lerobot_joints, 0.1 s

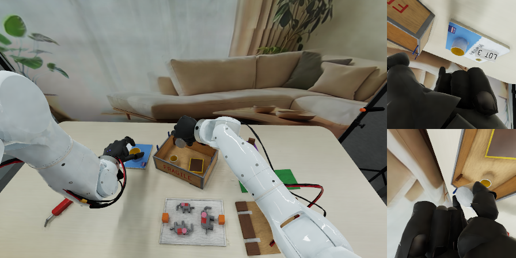R joints -55 -82 58 -74 -106 -40 8, 583 31 170, 18 17 -97, -71 -65 -25, 42, tips -12 -124 198, -12 -178 194, -20 -127 109, -5 -129 101, 11 -125 93. L joints -13 -77 89 -97 -88 -16 70, 532 235 132, 49 -65 -58, 73 67 -13, 64, tips -44 95 193, -40 170 192, -33 122 110, -15 126 104, -3 128 97. Camera 82 -11 704, 72 1 -70, 0 -100 -1
{"right_j1.pos": -54.9, "right_j2.pos": -82.1, "right_j3.pos": 58.1, "right_j4.pos": -74.5, "right_j5.pos": -105.8, "right_j6.pos": -40.1, "right_j7.pos": 8.0, "right_grip.pos": 44, "right_thumb_x.pos": -11.8, "right_thumb_y.pos": -124.1, "right_thumb_z.pos": 197.6, "right_index_x.pos": -11.5, "right_index_y.pos": -177.8, "right_index_z.pos": 194.3, "right_middle_x.pos": -19.7, "right_middle_y.pos": -127.0, "right_middle_z.pos": 109.5, "right_ring_x.pos": -4.9, "right_ring_y.pos": -129.2, "right_ring_z.pos": 101.3, "right_little_x.pos": 11.0, "right_little_y.pos": -124.5, "right_little_z.pos": 92.5, "left_j1.pos": -13.0, "left_j2.pos": -77.2, "left_j3.pos": 88.9, "left_j4.pos": -97.4, "left_j5.pos": -88.4, "left_j6.pos": -15.7, "left_j7.pos": 69.8, "left_grip.pos": 68, "left_thumb_x.pos": -43.6, "left_thumb_y.pos": 94.7, "left_thumb_z.pos": 193.3, "left_index_x.pos": -39.7, "left_index_y.pos": 170.1, "left_index_z.pos": 192.2, "left_middle_x.pos": -33.4, "left_middle_y.pos": 122.1, "left_middle_z.pos": 109.8, "left_ring_x.pos": -14.8, "left_ring_y.pos": 125.9, "left_ring_z.pos": 104.4, "left_little_x.pos": -2.9, "left_little_y.pos": 128.2, "left_little_z.pos": 97.2}

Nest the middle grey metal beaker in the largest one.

{"right_j1.pos": -59.5, "right_j2.pos": -80.0, "right_j3.pos": 61.7, "right_j4.pos": -78.6, "right_j5.pos": -99.5, "right_j6.pos": -39.0, "right_j7.pos": 6.7, "right_grip.pos": 27, "right_thumb_x.pos": -11.9, "right_thumb_y.pos": -124.2, "right_thumb_z.pos": 197.6, "right_index_x.pos": -11.9, "right_index_y.pos": -178.3, "right_index_z.pos": 194.5, "right_middle_x.pos": -19.7, "right_middle_y.pos": -127.1, "right_middle_z.pos": 109.4, "right_ring_x.pos": -5.0, "right_ring_y.pos": -129.3, "right_ring_z.pos": 101.2, "right_little_x.pos": 10.9, "right_little_y.pos": -124.6, "right_little_z.pos": 92.5, "left_j1.pos": -16.3, "left_j2.pos": -76.9, "left_j3.pos": 89.6, "left_j4.pos": -101.1, "left_j5.pos": -84.2, "left_j6.pos": -19.3, "left_j7.pos": 69.0, "left_grip.pos": 71, "left_thumb_x.pos": -42.8, "left_thumb_y.pos": 95.4, "left_thumb_z.pos": 193.3, "left_index_x.pos": -39.1, "left_index_y.pos": 169.5, "left_index_z.pos": 192.0, "left_middle_x.pos": -33.5, "left_middle_y.pos": 122.1, "left_middle_z.pos": 109.8, "left_ring_x.pos": -14.8, "left_ring_y.pos": 125.9, "left_ring_z.pos": 104.4, "left_little_x.pos": -2.9, "left_little_y.pos": 128.2, "left_little_z.pos": 97.2}
